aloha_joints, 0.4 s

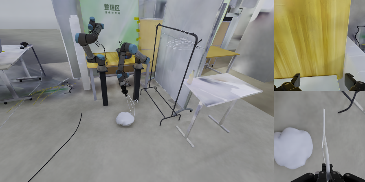R joints 211 -35 111 -167 -62 1, -502 24 519, -40 -24 -88, -76 -45 47, 6. L joints 71 -126 111 -102 -83 -17, 375 355 1147, 47 -2 -88, 1 100 -2, 87. Camera -1921 381 1577, 78 -28 -55, -30 -95 6
[1.246, -2.198, 1.938, -1.789, -1.440, -0.289, 0.99, 3.687, -0.610, 1.944, -2.912, -1.090, 0.020, 0.06]

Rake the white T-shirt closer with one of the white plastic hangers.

[1.246, -2.198, 1.938, -1.789, -1.440, -0.289, 0.99, 3.688, -0.634, 1.950, -2.874, -1.086, 0.021, 0.00]
